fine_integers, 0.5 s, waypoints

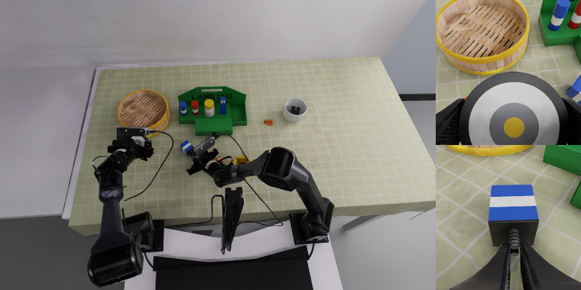R 294 123 26, 67 53 -52, 62 -78 1, 7. L 268 304 186, 74 -8 -67, -12 -99 0, 76. Camera -196 48 991, 48 -2 -88, -5 -100 0
29430,12266,2550,-23570,-8272,-13230,728,26814,30421,18617,28260,-1696,12569,7579

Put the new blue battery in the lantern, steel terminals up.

21244,16130,10447,-19265,-16773,-11521,0,26811,30418,18605,28259,-1689,12563,3475
